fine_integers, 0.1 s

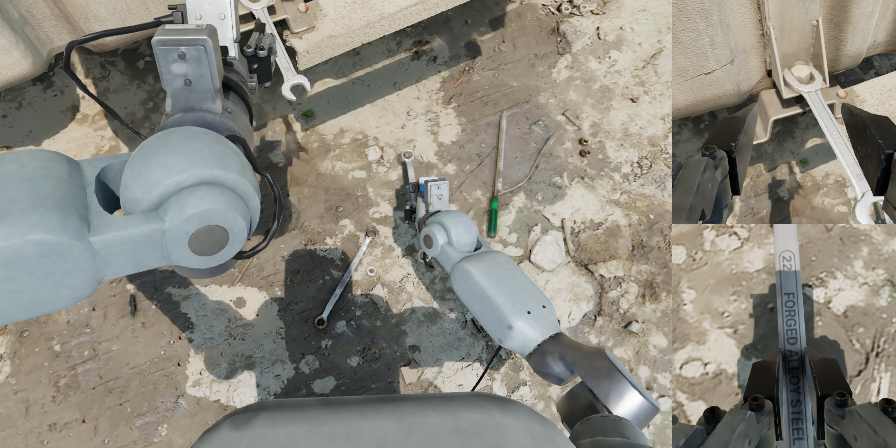R 576 -192 67, 57 3 -82, 5 -100 0, 14. L 520 110 725, 90 1 -43, 1 -100 0, 50. Camera 101 13 1185, 36 -1 -93, -4 -100 0
57624,-19177,6746,-29814,-791,-9353,1412,52011,11047,72535,-26487,-76,-16812,4954

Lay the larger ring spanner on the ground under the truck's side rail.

61326,-18439,6762,-29818,-817,-9357,0,52013,11073,72562,-26492,-81,-16807,4964
